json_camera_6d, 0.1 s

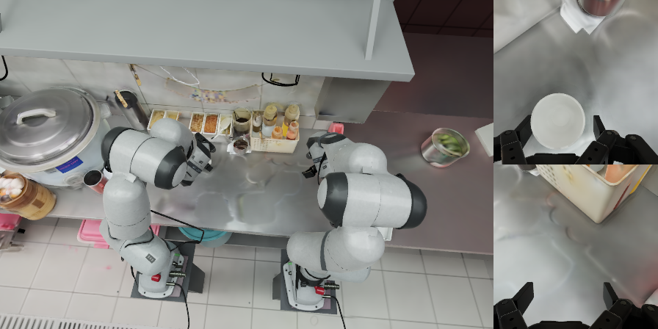R 299 17 1250, -29 14 95, 75 -58 32, 88. L -213 -5 1350, 20 27 94, 72 62 -33, 78. Camera 1221, 2 -47 -88
{"right": {"position": [0.299, 0.017, 1.250], "rotation": [-0.590, -0.805, -0.060, 0.752, -0.575, 0.321], "gripper": 0.088}, "left": {"position": [-0.213, -0.005, 1.350], "rotation": [0.669, -0.740, 0.067, 0.716, 0.617, -0.328], "gripper": 0.078}}

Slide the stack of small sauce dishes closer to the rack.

{"right": {"position": [0.344, 0.024, 1.239], "rotation": [-0.541, -0.840, -0.040, 0.796, -0.527, 0.296], "gripper": 0.088}, "left": {"position": [-0.216, -0.005, 1.350], "rotation": [0.672, -0.737, 0.071, 0.715, 0.622, -0.319], "gripper": 0.038}}
